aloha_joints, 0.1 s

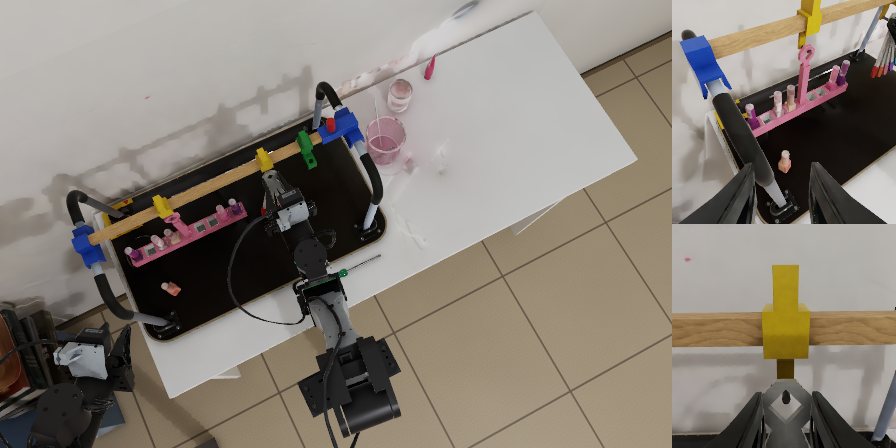R joints -7 76 22 60 -6 1, 387 -280 234, 99 -2 10, -2 -100 0, 29. L joints -40 51 57 -34 -8 -4, 245 71 297, 76 -46 -46, -52 -85 0, 33. Camera 15 -224 1249, 23 -12 -97, -45 -89 0
[-0.706, 0.883, 0.993, -0.590, -0.138, -0.072, 0.34, -0.121, 1.328, 0.379, 1.053, -0.109, 0.016, 0.29]

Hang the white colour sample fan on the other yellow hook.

[-0.706, 0.883, 0.993, -0.590, -0.138, -0.072, 0.35, -0.114, 1.379, 0.402, 1.087, -0.103, 0.017, 0.23]
